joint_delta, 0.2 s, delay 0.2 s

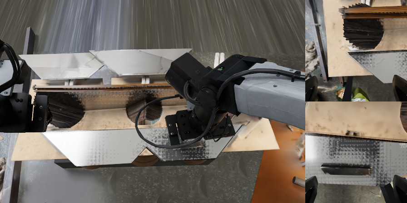R joints 39 100 66 -56 1 31, 239 -120 58, 2 -1 -100, 13 -99 1, 98. L joints -16 70 57 -58 -6 -15, 253 254 148, 33 1 -95, -1 -100 -1, 98. Camera 61 10 563, 48 -5 -88, -3 -100 4

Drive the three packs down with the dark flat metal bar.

R507518511495490511500 L525486521489506510501
